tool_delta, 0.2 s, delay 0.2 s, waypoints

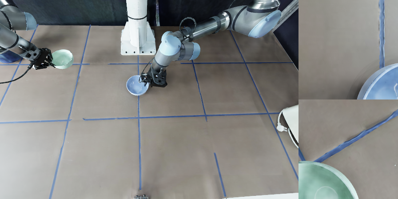R -534 606 484, 12 97 22, -45 25 -86, 3. L 27 651 398, -25 97 -1, -97 -25 -4, 38. Camera 706, 4 91 41, 100 -5 0

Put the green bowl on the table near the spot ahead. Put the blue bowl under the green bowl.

R499500499501500500497 L500501496499500500499
